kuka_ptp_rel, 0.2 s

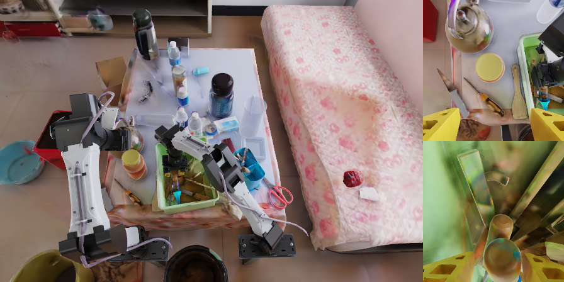R joints 45 144 122 -71 -15 37, 299 130 59, -23 14 -96, 12 -98 -18, 37. L joints 13 77 97 -83 6 12, 275 281 363, 47 1 -88, 0 -100 -2, 56. Camera -134 -1 998, 54 -3 -84, -2 -100 2

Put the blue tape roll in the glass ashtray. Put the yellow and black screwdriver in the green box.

R: PTP_REL {A1 1.91, A2 -8.83, A3 -10.05, A4 8.14, A5 5.98, A6 3.23}
R: GRIP(36.8)
L: GRIP(56.0)
